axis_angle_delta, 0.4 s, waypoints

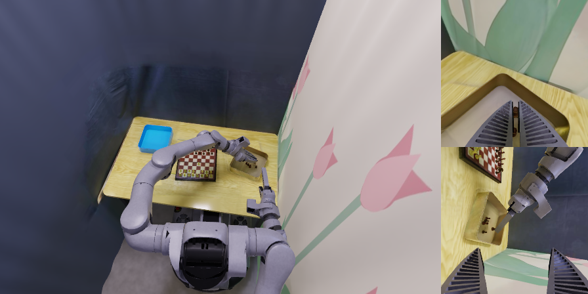R 369 -254 213, 94 2 -34, 34 2 94, 119. L 563 -248 71, 6 -74 -67, -96 -23 17, 9. Camera -187 -29 1333, 55 -1 -83, 2 -100 3

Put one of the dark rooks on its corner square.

left position: 1.5 4.4 2.3; rotation: 0.22 -0.58 0.78 1.6; gripper: 0.4
